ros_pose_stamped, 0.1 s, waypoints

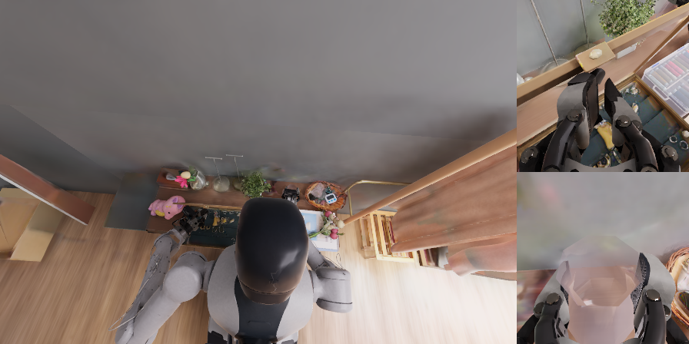R 515 -160 134, 99 -10 -13, -10 -99 5, 63. L 296 307 241, 80 -55 -25, -57 -82 0, 0. Camera 19 18 1316, 45 3 -89, 9 -100 1
right_pose: {position: {x: 0.5145, y: -0.1605, z: 0.1341}, orientation: {x: 0.751, y: -0.020, z: 0.658, w: 0.052}}
right_gripper: {position: 0.0628}
left_pose: {position: {x: 0.2959, y: 0.3068, z: 0.2408}, orientation: {x: 0.754, y: -0.235, z: 0.585, w: 0.183}}
left_gripper: {position: 0.0000}

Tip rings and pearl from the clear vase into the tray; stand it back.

right_pose: {position: {x: 0.5105, y: -0.1645, z: 0.1169}, orientation: {x: 0.768, y: -0.062, z: 0.634, w: 0.070}}
right_gripper: {position: 0.0235}
left_pose: {position: {x: 0.2959, y: 0.3068, z: 0.2407}, orientation: {x: 0.755, y: -0.234, z: 0.585, w: 0.183}}
